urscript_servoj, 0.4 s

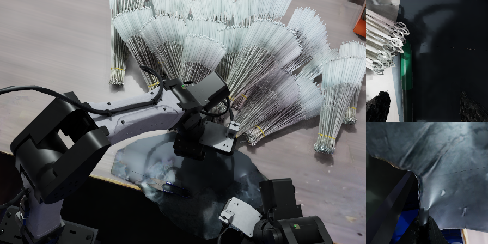R joints 22 56 25 -54 -6 -51, 118 -184 26, 4 13 -99, 96 -29 0, 9. L joints -38 112 74 -40 16 53, 287 -29 36, -1 -34 -94, -100 4 0, 64. Camera 15 7 864, 36 2 -93, 25 -96 7
servoj([0.3861, 0.9788, 0.4375, -0.9408, -0.1063, -0.8934]) # right
rq_move(232) # right
servoj([-0.6573, 1.9531, 1.2982, -0.6998, 0.2743, 0.9206]) # left
rq_move(81) # left

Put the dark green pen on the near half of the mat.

rq_move(255) # right
servoj([-0.6552, 1.9808, 1.2350, -0.6307, 0.2727, 0.9246]) # left
